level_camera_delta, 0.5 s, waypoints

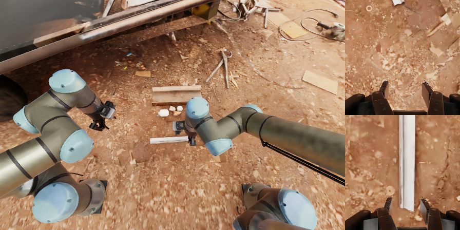R 90 705 216, 2 100 -1, -4 1 100, 49. L -309 616 261, 0 100 0, -35 0 -93, 56. Camera 759, 0 90 44, 100 0 0

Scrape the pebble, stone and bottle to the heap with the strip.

R601425468501479502510 L500500500500500500501
